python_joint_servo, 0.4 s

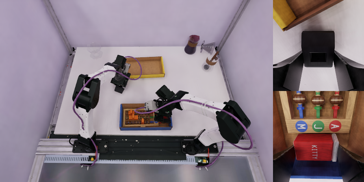R joints 45 82 47 -38 -16 -44, 169 -105 43, -2 40 -92, 100 1 -2, 76. L joints -21 116 84 -37 -1 1, 399 155 21, 33 -13 -94, -39 -92 -1, 56. Camera -179 25 966, 49 2 -87, 1 -100 -2
right.servo_j([0.777, 1.432, 0.815, -0.666, -0.271, -0.766])
right.gripper.move(0.076)
left.servo_j([-0.375, 2.033, 1.464, -0.648, -0.011, 0.022])
left.gripper.move(0.056)

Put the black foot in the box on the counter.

right.servo_j([0.773, 1.458, 0.814, -0.656, -0.281, -0.777])
right.gripper.move(0.085)
left.servo_j([-0.375, 2.033, 1.464, -0.648, -0.011, 0.027])
left.gripper.move(0.026)
